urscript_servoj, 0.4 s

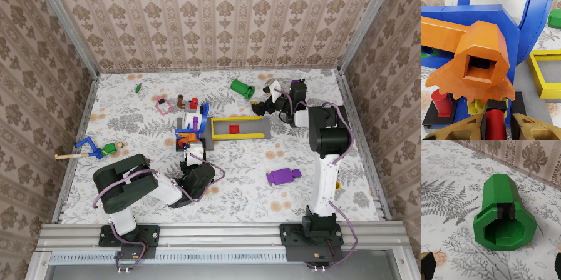R joints 1 130 73 32 -44 -19, 545 -178 56, 63 71 -32, 75 -66 0, 87. L joints -60 101 27 47 -60 -24, 289 80 75, 97 2 -26, 3 -100 0, 19. Camera -158 1 948, 49 3 -87, 0 -100 -3
servoj([0.0223, 2.2753, 1.2759, 0.5555, -0.7700, -0.3246]) # right
rq_move(17) # right
servoj([-1.0462, 1.7691, 0.4754, 0.8141, -1.0392, -0.4237]) # left
rq_move(203) # left

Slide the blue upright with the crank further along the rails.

rq_move(14) # right
rq_move(229) # left
